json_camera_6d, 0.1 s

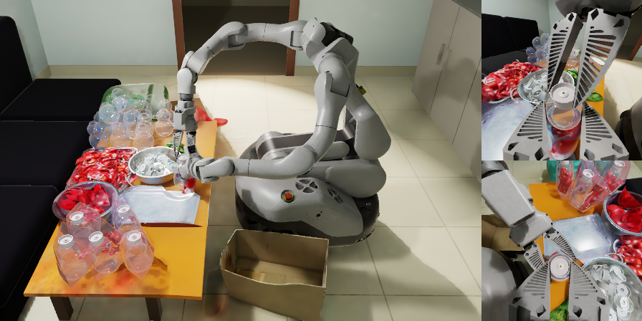R -245 -16 1800, -8 97 22, -98 -12 18, 47. L -248 28 1835, -39 -1 92, 89 -25 37, 85. Camera 1470, 0 -83 -56
{"right": {"position": [-0.245, -0.016, 1.800], "rotation": [-0.201, 0.201, -0.959, -0.976, -0.123, 0.179], "gripper": 0.047}, "left": {"position": [-0.248, 0.028, 1.835], "rotation": [-0.227, -0.968, -0.109, 0.894, -0.252, 0.370], "gripper": 0.085}}

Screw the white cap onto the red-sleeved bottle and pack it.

{"right": {"position": [-0.243, -0.015, 1.802], "rotation": [-0.321, 0.175, -0.931, -0.937, -0.203, 0.285], "gripper": 0.041}, "left": {"position": [-0.246, 0.026, 1.836], "rotation": [-0.225, -0.968, -0.113, 0.897, -0.251, 0.363], "gripper": 0.045}}
